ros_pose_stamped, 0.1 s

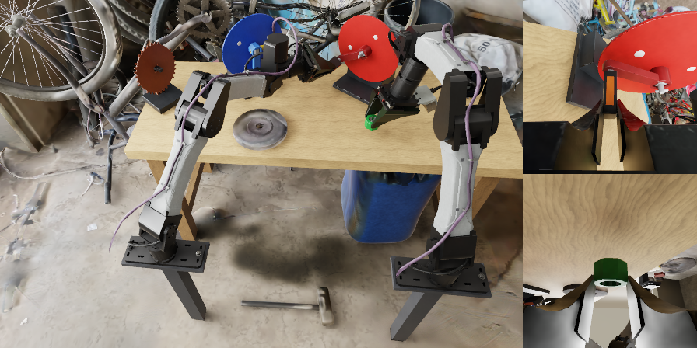R 375 -183 600, -7 24 -97, -95 -30 0, 38. L 559 -60 630, 63 -77 -14, -29 -40 87, 15. Camera -410 -17 1332, 61 12 -78, 12 -99 -6
right_pose: {position: {x: 0.3749, y: -0.1827, z: 0.5998}, orientation: {x: -0.800, y: 0.587, z: 0.102, w: 0.077}}
right_gripper: {position: 0.0376}
left_pose: {position: {x: 0.5588, y: -0.0604, z: 0.6302}, orientation: {x: 0.752, y: 0.070, z: 0.365, w: 0.545}}
left_gripper: {position: 0.0150}

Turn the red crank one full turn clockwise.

right_pose: {position: {x: 0.3748, y: -0.1828, z: 0.5997}, orientation: {x: -0.800, y: 0.587, z: 0.102, w: 0.077}}
right_gripper: {position: 0.0000}
left_pose: {position: {x: 0.5575, y: -0.0572, z: 0.6354}, orientation: {x: 0.751, y: 0.068, z: 0.370, w: 0.543}}
left_gripper: {position: 0.0000}
